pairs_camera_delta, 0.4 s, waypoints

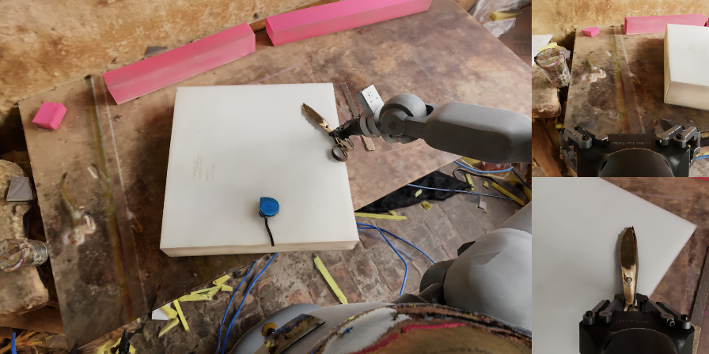R 205 -137 1012, -33 -1 95, 80 -54 27, 20. L -356 345 718, -20 -45 87, 96 -25 9, 102. Camera 946, 0 -45 -89

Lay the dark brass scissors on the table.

R: position x=+30 y=-21 z=-26 rotation rx=-0.4 ry=+3.5 rz=+6.5 grip=-20
